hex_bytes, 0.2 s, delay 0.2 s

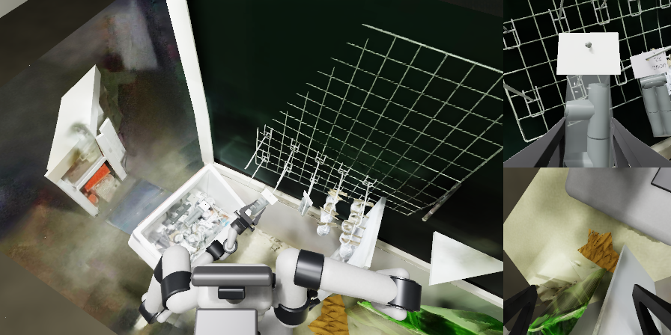R 191 1244 144, 7 91 -40, -36 40 84, 89. L 29 1094 464, 71 -31 63, 70 29 -65, 39. Camera 1822, 0 86 50, 100 0 0

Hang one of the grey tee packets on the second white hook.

80080080080080080002E7B280183A800800800B0F
